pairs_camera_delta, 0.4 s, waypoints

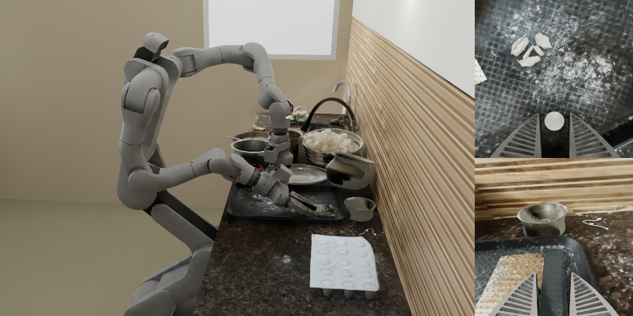R 276 194 1778, 87 49 12, -10 41 -91, 42. L 165 128 1972, 0 94 34, -85 -18 49, 35. Base. Camera 816, 0 -94 -34

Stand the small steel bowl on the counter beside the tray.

R: position x=+0 y=+0 z=+2 grip=+3 | L: position x=-1 y=+0 z=-1 rotation rx=-0.1 ry=+0.1 rz=+0.0 grip=+2 | base forward=+0 left=+0 turn_left=+0.0
